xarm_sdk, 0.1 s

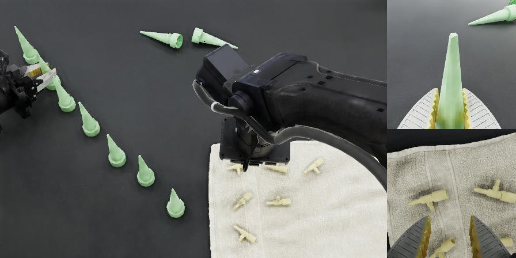R 281 -97 73, 13 -6 -99, -14 -99 4, 27. L 494 283 47, 70 -67 -25, -69 -72 2, 17. Camera -15 1 716, 48 0 -88, -4 -100 -2
right.set_servo_cartesian([280.8, -97.0, 73.3, 177.4, -7.8, -7.8])
right.set_gripper_position(257)
left.set_servo_cartesian([494.1, 282.8, 47.0, 175.8, -75.5, -39.5])
left.set_gripper_position(159)

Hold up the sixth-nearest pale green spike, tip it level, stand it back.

right.set_servo_cartesian([307.7, -107.3, 70.9, 175.8, -11.3, -23.4])
right.set_gripper_position(268)
left.set_servo_cartesian([495.5, 286.7, 45.4, 176.9, -75.1, -40.1])
left.set_gripper_position(403)
